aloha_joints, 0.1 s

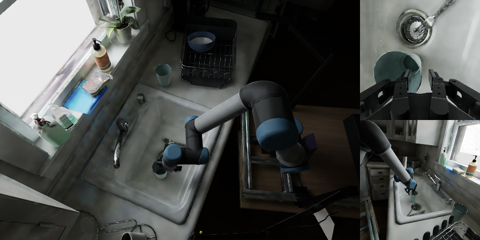R joints -174 -59 113 -151 -92 105, 564 184 -59, 13 -2 -99, -98 17 -13, 32. Camera 475 498 1142, 3 -45 -89, -100 -8 0
[-3.040, -1.036, 1.972, -2.634, -1.608, 1.839, 0.38]

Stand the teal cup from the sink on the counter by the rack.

[-3.044, -1.021, 1.977, -2.654, -1.608, 1.844, 0.00]
